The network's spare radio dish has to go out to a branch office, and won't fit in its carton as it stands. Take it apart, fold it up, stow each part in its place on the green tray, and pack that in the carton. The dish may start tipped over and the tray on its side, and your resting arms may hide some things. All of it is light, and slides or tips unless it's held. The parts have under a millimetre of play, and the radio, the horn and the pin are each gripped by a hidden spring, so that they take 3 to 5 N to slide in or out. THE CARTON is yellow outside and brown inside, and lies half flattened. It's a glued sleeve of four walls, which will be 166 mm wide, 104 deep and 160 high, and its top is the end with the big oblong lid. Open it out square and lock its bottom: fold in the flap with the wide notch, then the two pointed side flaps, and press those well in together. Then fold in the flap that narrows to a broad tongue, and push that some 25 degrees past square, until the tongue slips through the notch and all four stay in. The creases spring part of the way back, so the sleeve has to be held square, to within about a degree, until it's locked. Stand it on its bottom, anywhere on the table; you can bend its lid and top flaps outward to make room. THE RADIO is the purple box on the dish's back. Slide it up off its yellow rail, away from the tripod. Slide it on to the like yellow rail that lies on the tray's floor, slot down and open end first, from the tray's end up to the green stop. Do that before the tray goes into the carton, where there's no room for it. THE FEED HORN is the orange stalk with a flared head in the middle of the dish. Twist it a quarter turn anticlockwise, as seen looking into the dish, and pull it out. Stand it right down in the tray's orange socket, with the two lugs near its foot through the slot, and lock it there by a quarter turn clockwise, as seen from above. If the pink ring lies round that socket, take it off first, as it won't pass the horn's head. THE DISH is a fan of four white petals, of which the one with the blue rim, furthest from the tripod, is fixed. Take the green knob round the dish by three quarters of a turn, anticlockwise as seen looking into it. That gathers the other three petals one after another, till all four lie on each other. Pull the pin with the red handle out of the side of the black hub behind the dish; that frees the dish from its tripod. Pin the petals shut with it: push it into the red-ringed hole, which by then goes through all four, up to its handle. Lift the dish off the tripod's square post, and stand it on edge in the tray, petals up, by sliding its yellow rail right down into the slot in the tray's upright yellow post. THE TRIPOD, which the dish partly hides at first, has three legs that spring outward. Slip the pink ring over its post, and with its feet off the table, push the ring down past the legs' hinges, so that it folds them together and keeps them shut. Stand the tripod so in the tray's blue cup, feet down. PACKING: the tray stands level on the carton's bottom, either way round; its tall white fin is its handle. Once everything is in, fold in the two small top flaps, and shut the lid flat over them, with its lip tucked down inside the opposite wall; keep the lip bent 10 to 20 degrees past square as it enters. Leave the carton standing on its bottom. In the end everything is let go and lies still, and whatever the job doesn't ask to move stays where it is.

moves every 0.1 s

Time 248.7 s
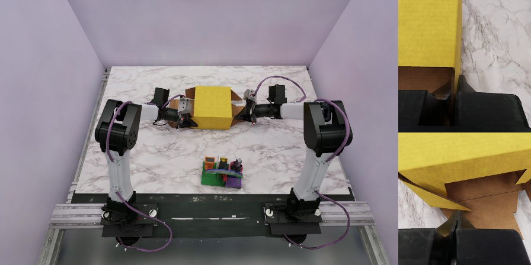C561 R545699381410537521524503597000 L499700372596526495495500400003

R535482523499505501500 L500502502
R520484519 L500502502
R511489523499502501500 L500502502
R509495527498503501500 L500502502
R508498528498504501500 L500502502
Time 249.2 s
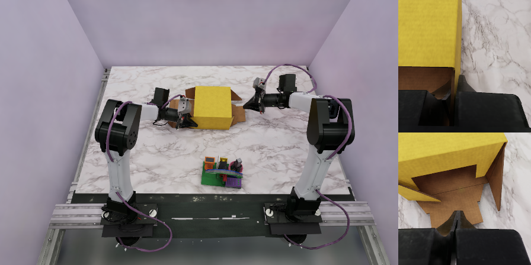C561 R552693393411537527528500596000 L499700372596526495495500400003

R506498534498505501500 L500502502
R504499537497506501500 L500502502
R502500532497505500500 L500502502
R501502535497505500500 L500502502
R500504536497505499500 L500502502
